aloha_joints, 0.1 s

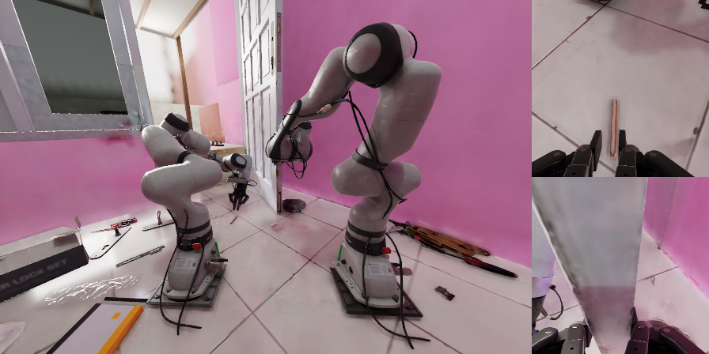R joints 5 -18 40 -158 37 196 -14, 464 -7 324, 73 29 -62, 37 -93 0, 39. L joints -128 -60 113 -115 47 89 148, 398 248 63, -61 14 -78, 22 98 0, 22. Camera -532 -1 537, 96 7 -28, 6 -100 -2
[-2.230, -1.051, 1.975, -1.999, 0.813, 1.555, 2.588, 0.25, 0.079, -0.306, 0.697, -2.765, 0.642, 3.413, -0.247, 0.44]

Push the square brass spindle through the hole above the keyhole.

[-2.230, -1.058, 1.982, -2.003, 0.826, 1.564, 2.586, 0.26, 0.095, -0.321, 0.692, -2.780, 0.646, 3.409, -0.240, 0.00]
